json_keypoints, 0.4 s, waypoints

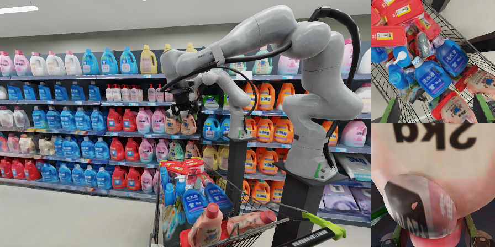R 337 -727 1189, -76 -65 -3, 65 -76 2, 68. L 544 34 1251, -34 -17 -93, -79 59 18, 88. Camera 734 706 1394, -24 -94 -23, -97 25 0
{"right": {"points": [428.0, -648.8, 1192.9, 308.5, -694.0, 1188.1, 366.1, -760.5, 1189.8]}, "left": {"points": [584.2, 54.3, 1362.5, 501.4, 65.5, 1260.9, 586.2, 2.0, 1241.8]}}

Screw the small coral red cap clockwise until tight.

{"right": {"points": [432.0, -651.8, 1181.8, 323.3, -707.7, 1176.3, 353.4, -745.5, 1177.1]}, "left": {"points": [584.3, 54.4, 1362.5, 501.5, 65.4, 1260.9, 586.0, 2.1, 1241.9]}}
